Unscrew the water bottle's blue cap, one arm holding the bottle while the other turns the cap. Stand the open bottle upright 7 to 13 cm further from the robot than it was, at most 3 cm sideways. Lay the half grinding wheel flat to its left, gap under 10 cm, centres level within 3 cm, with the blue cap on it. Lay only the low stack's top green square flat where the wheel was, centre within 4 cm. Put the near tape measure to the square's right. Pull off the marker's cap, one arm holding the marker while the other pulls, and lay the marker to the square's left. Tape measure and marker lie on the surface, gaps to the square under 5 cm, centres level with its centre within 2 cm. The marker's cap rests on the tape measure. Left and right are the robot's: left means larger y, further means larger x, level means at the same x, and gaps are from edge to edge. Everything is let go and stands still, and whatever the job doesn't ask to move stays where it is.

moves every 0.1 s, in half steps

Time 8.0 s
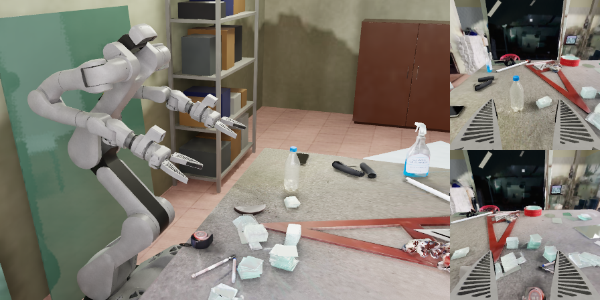C519 R474654641587537469465503406119e330603714 L522655762589533469467501405119e367604817

L511510500
L519518500
L540536499499502496500
L556548495498502494500
L575562495498502494500
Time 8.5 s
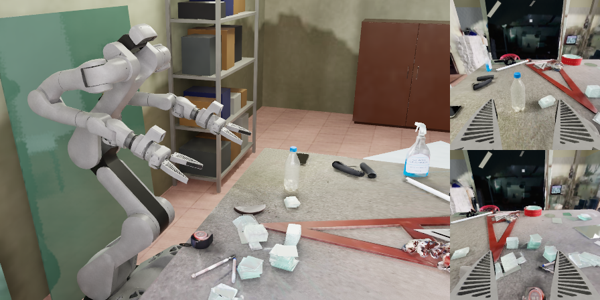C519 R474654641587537469465503406119e330603714 L529662762590532469467501406119e371613817

L587568494497504492500
L595572494495504491500
L597572493495502491500
L591566493497502492500
L587562494497502492500
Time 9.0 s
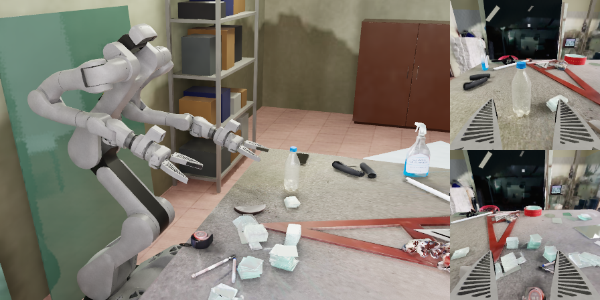C519 R474654641587537469465503406119e330603714 L551684761590526466465500406119e392634815

L571546496498502494500
L554534498498502494500
L535520498
L523512500
L513502500
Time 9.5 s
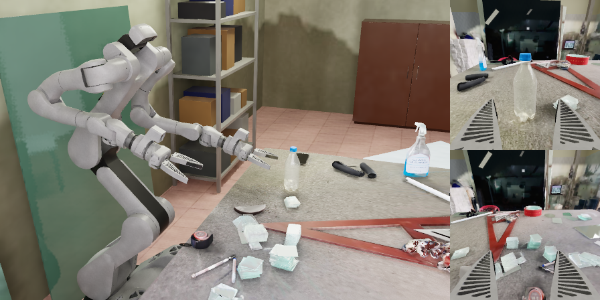C519 R474654641587537469465503406119e330603714 L561691760591524465464501407119e403641813

L506498500
hold
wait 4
L511504496
L524508491
L545512482
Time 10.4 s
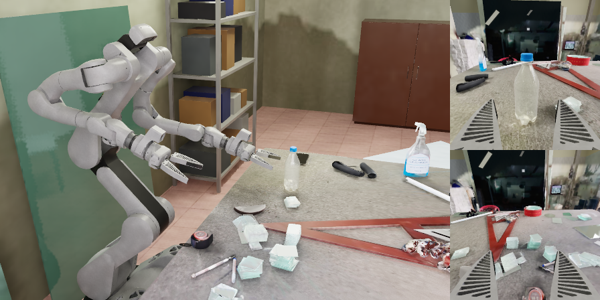C519 R474654641587537469465503406119e330603714 L565692760591523465464500407119e407642812

L556516474
L562516471
L563516473
L563516473
L565516473
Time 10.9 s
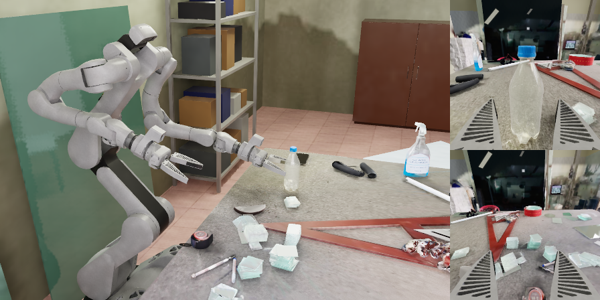C519 R474654641587537469465503406119e330603714 L579697753591523465464500407119e421648808

L559512475
L554510479
L539506484
L526502489
L512500492
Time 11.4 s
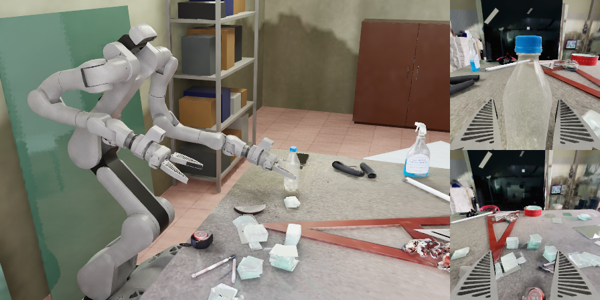C519 R474654641587537469465503406119e330603714 L589699750591523465464500407119e431650805

L504500494
hold
hold
hold
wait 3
L500500500500500500494
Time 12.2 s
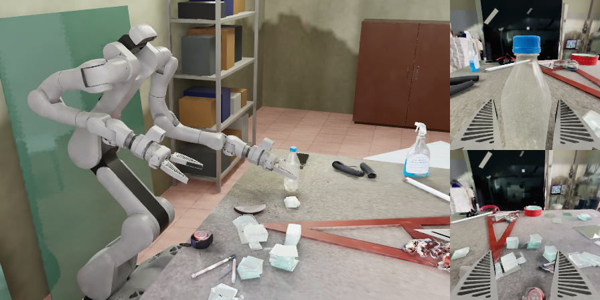C519 R474654641587537469465503406119e330603714 L589699749591523465464500407117e432650805

L500500500500500500494
L498500501500500500488
L500500500500500500488
L500500500500500500488
L500500500500500500488
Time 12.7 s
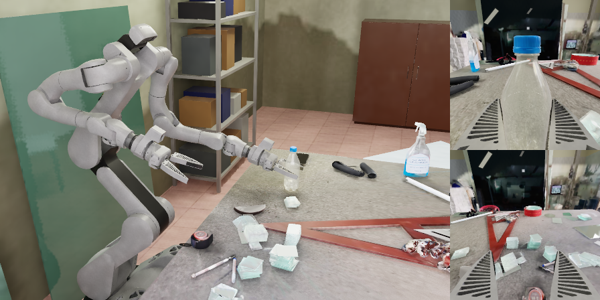C519 R474654641587537469465503406119e330603714 L589699749591523465464500407098e432650805

L500500500500500500488
L498500501500500500488
L498500501500500500488
L500500500500500500494
L500500500500500500494
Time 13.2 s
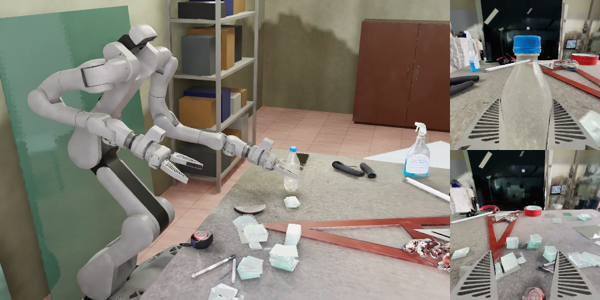C519 R474654641587537469465503406119e331605713 L589699749591523465464500407094e431650805

R509500501499496504494 L495486498500500500494
R516500503499492509494 L492472494500502500504
R534494505498484513488 L475458483500506500500
R548492508500478519488 L461456474500510500500
R562486512498472524488 L435470455500520500500
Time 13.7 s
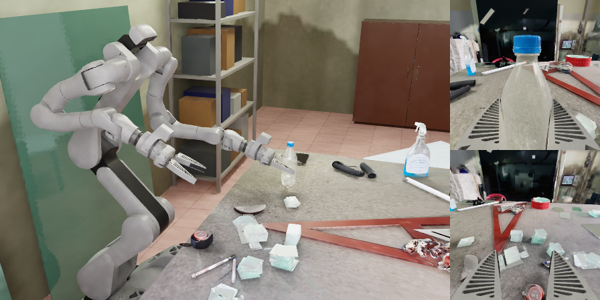C519 R479655641585549479476499403100e337620701 L584691745589523460459501409094e427649807

R570482511497466527488 L418488444500526500500
R575482509495462521488e671644246 L409500441500528500500
R558476501496474518488e621566244 L444498467498518501500
R557480492490474527488e634480168 L444498467498518501500
R562486495490466538488e654416146 L427494452499526498500
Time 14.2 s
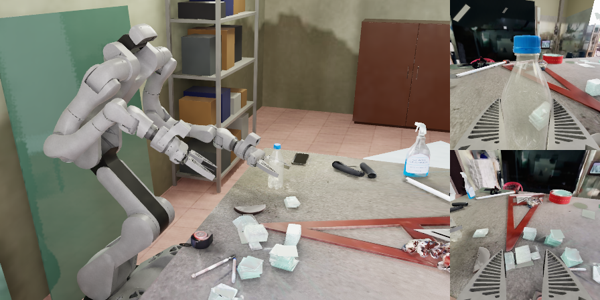C519 R490654645581558494493499400077e358642668 L568691734580524446444501417094e421646813

R573482489487458547488e676350125 L410496439499530498500
R580472476485452552488e696282126 L408496439500530500500
R586464461480450558490e707214152 L408496439498530501500
R588456443477454559495e726186211 L411496441498530501500
R589450422474462558500e763246302 L411496441500530500500
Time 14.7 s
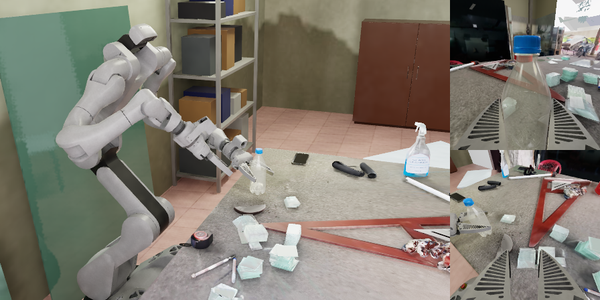C519 R504658662563574522530502405058e387624621 L543691717561524425422501437094e417642820

R587448418470472558500e765252367 L422496449499526498500
R588446437468474558500e770244412 L434500458497522499500
R580446474465476557500e770238448 L457512475500514500500
R575446501461476556500e777242484 L476518485500508500500
R564448526456478554500e770240514 L487522492
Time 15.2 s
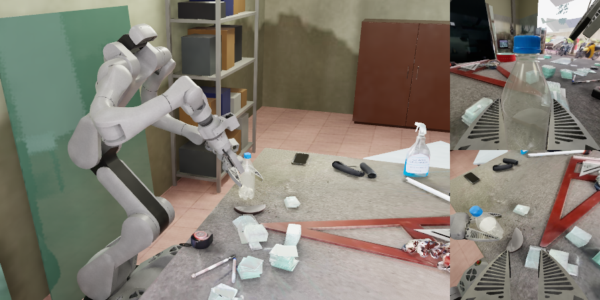C519 R513659671541586530546508412058e420606612 L531694709551524417415501448094e418641822

R557452546452480549500e760240545 L491522493
R551456558446482545500e746242576 L496516495
R549460565443484537500e726252608 L499512496
R553464570444486528500e698274639 L501506497
R555468578450488520500e665312664 L501504497
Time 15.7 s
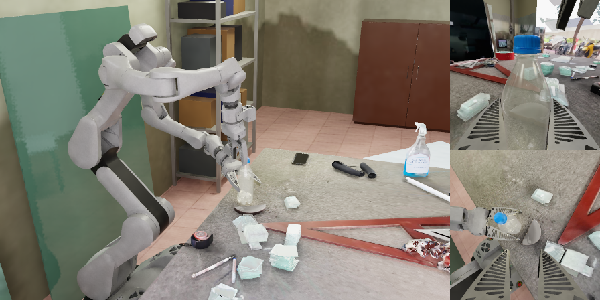C519 R517659692511598515556507417058e456578626 L530699708550524417414501449094e419642821

R557468594464488511500e625370676
R538480614478488510500e586434675
R513496602488488513500
R504502583491490512500
R503504550494494506500
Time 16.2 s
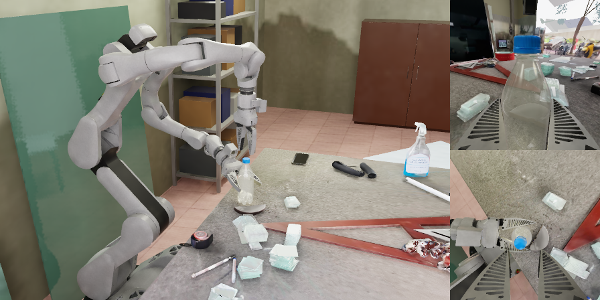C519 R523657712499600501561501421058e475562660 L530699708550523417414501448094e419642821

R508494533494496502500
R506498511
R506496504
hold
hold
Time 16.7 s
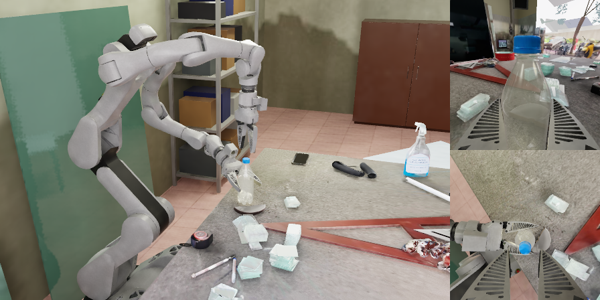C519 R524657717498600499562500422058e475558669 L530699708550523417414501448094e419642821

hold
hold
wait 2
R497514499
R495530498
R496540499e498496488
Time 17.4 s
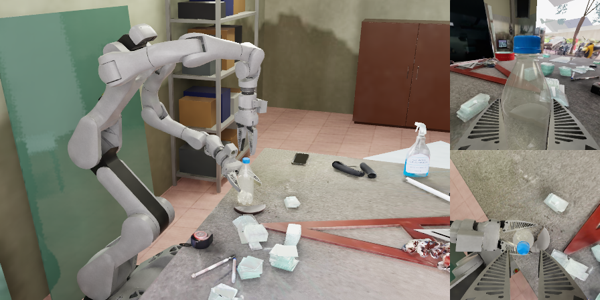C519 R524661715498600498562499422058e475559668 L530699708550523417414501449094e419642821

R494542502e499494490
R501530508
R500528506
R498526505
R499524503e499496498
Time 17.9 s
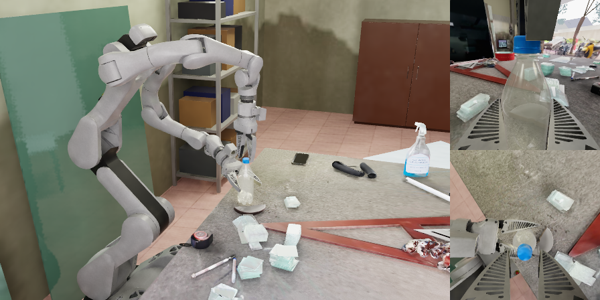C519 R523667716498600499562500422058e475560668 L530699708550523417414501449094e419642821

R501518502e498488501
R502506506
R502502506501498497495
R501502504502500499495
R503500501502500499490
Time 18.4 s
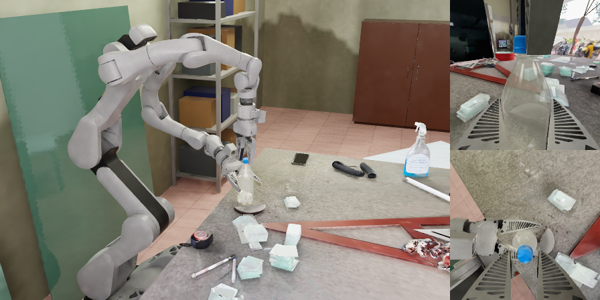C519 R523670716499600498563500422051e475559668 L530699708550523417414501449094e419642821

R503500501502500499490
R499500503500500500490
R502500506500500500490
R502500506502500499490
R499500503502500499490
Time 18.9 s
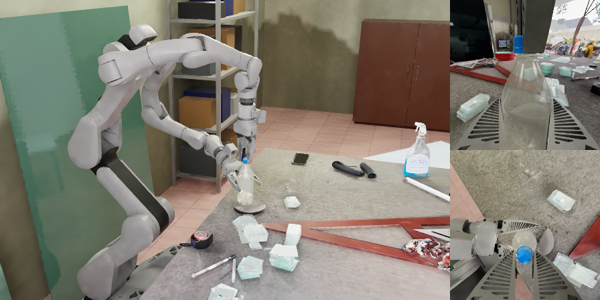C519 R523670716499600499563500422032e475559668 L530699708550523417414501449094e419642821

R501500502500500500490
R501500502500500500490
R501500502500500500495
R501502502500500500495
R501502502500496500495
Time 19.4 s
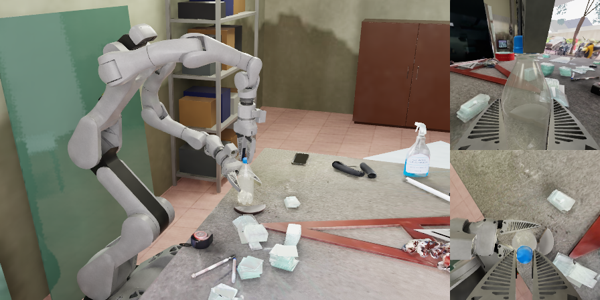C519 R523670716499600499563500422031e475558668 L530699708550523417414501448094e419642821

R501502502500490500505
R499502503500480500500
R499502503502472499500e499490498
R498502501502466499500e497482497
R499498503500462500500
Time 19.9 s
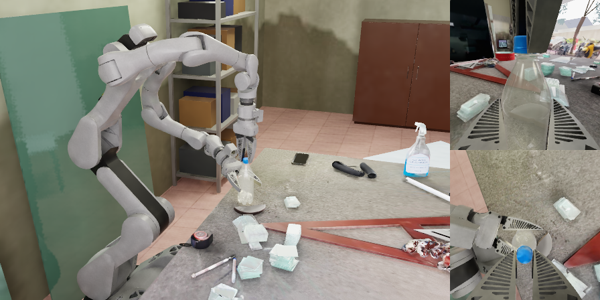C519 R524670715499600498579500439031e475557668 L530699708550523417414501448094e419642821

R497500503500462500500
R497500503500460500500
R497500503503460501500
R498500505503460501500
R498500505502460499500
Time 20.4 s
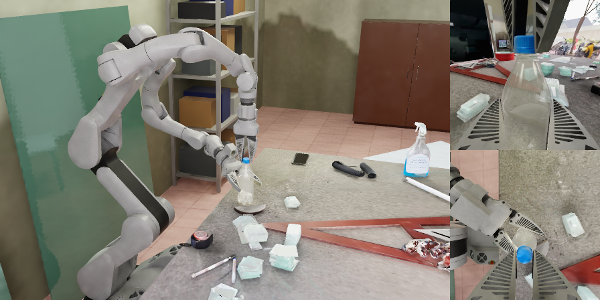C519 R524670715500600498595499470031e474553666 L530699708550523417414501448094e419642821

R498498505500460500500
R498498505501460502500
R498500505503460501500e498500482
R498500505502460499500e498504477
R495502504503462501500
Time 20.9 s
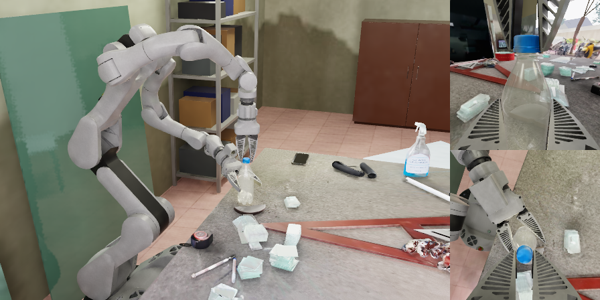C519 R525669715501600498600499505031e473551663 L530699708550523417414501449094e419642821

R496500506503462501500
R496500506503460501500
R496500506501460502500
R496498506501460502500
R495498504501460502500e498508482
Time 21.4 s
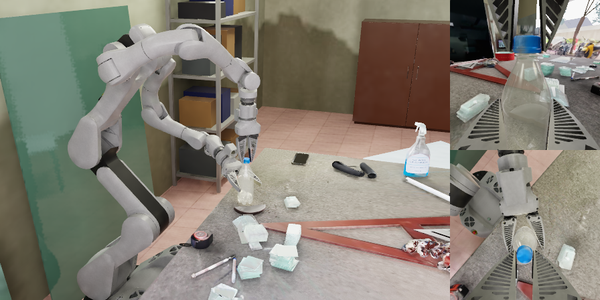C519 R525669716501600498592500539031e472549661 L530699708550523417414501449094e419642821

R495500504503460501500e499512479
R493504505503464501500
R493502505503466501500
R493478505501478502500
R493454505501490502500
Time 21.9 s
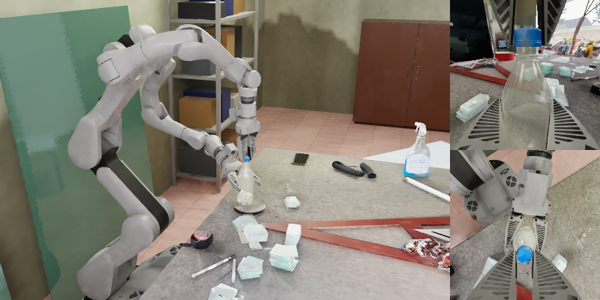C519 R525668716502600498579499561031e472550658 L530699708550523417414501449094e419642821

R495440504
R498440505
R498456505
R496470506
R494486508
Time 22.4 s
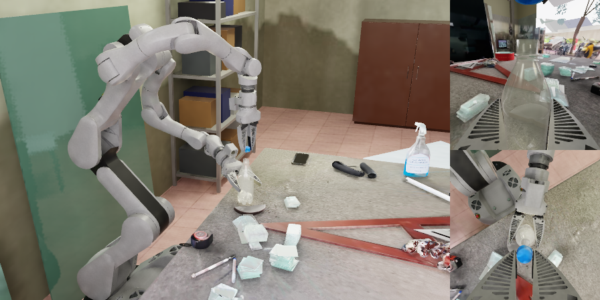C519 R525657715502600498578500563031e469544657 L530699708550523417414501449094e419642821

R494494508
R494498508
R494498508
R494498508
R494498508
R494498508
R496498506
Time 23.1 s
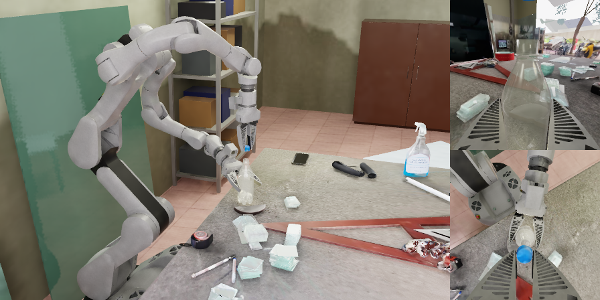C519 R525656716502600498578500563031e469543657 L530699708550523417414501449094e419642821

R497500503
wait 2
L503486503
L506472504
L521464516500498500500
L533466527500494500500
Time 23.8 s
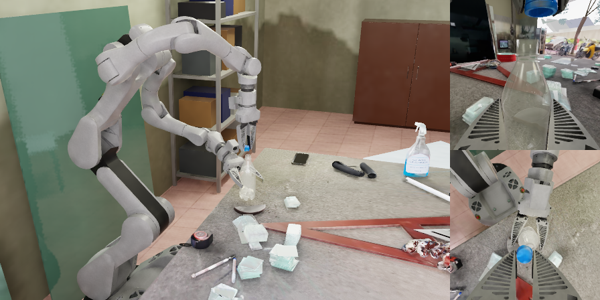C519 R524656716501600499578500563031e469543657 L534694710552524418415501447094e419641822

L553478543500490500500
L568490552500486500500
R502504495500506500500e498488507 L578498559500484500500
R503508490500512500500e498490505 L580498557499484498500
R511516477499522498500 L584496551499482498500
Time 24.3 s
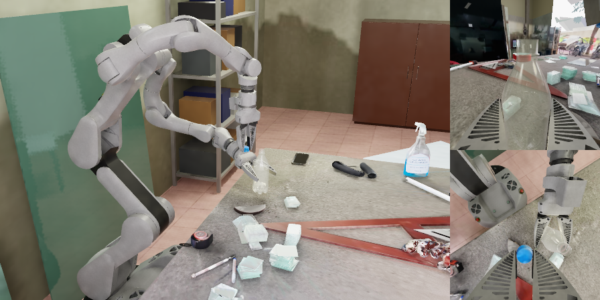C519 R525657716501600499581500558031e469543658 L551693724562524425423501437094e423642822

R514526467499530498500 L588494545499482498500
R515538454498542501500 L595494534498484501500
R513546448498550501500 L599494526498484501500
R515558448500554500500 L603490516499484498500
R512568451500554500500 L603490508499484498500
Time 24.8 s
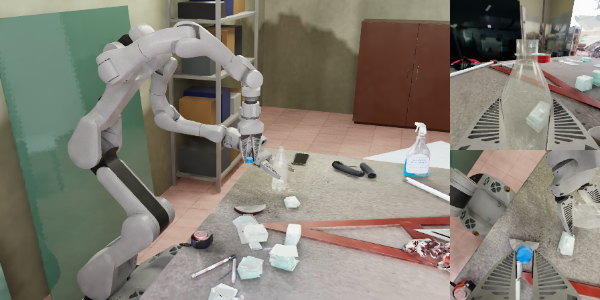C519 R528667706501600500598499522031e470549655 L574693732572524435433500426094e434645817

R510582456498554501500 L604492501499486498500
R508592463498556501500 L602492495499486498500
R503602467499556503500e516602497 L599492497499486498500
R501604472499554503500e512612498 L589492494499488498500
R496602472499552503500 L566500495499492498500
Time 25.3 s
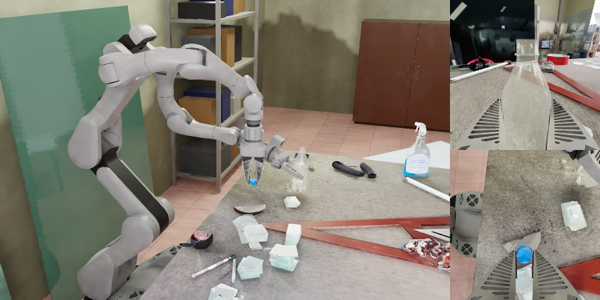C519 R531689698501600499597499474031e473568654 L597694733579524444442500418094e448647808

R495596474499548503500 L545506497
R495578480499538503500 L529512498
R494566483499528503500 L520514497501498497500
R495550491499516503500 L513514495
R494540496499508503500 L509510495
